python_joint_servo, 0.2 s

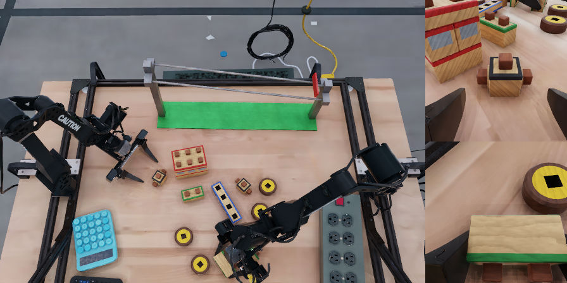R joints 23 118 61 12 -8 -7, -220 -17 15, -41 58 -70, 82 57 -1, 63. L joints 50 95 15 11 66 67, 48 213 30, -48 -79 -38, -86 51 1, 70. Camera -304 2 1023, 41 1 -91, 0 -100 -1
right.servo_j([0.402, 2.060, 1.059, 0.205, -0.146, -0.127])
right.gripper.move(0.063)
left.servo_j([0.874, 1.663, 0.265, 0.195, 1.151, 1.165])
left.gripper.move(0.070)

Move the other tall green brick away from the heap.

right.servo_j([0.402, 2.036, 1.070, 0.168, -0.146, -0.127])
right.gripper.move(0.023)
